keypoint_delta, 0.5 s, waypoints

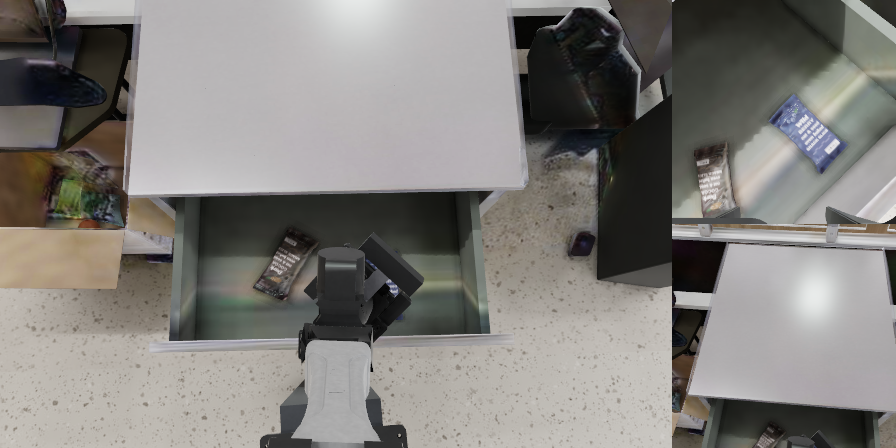R 18 813 68, 25 87 42, 74 11 -66, 74. Camera 742, 0 97 23, 100 0 0

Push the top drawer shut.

R603458441459498497405536465
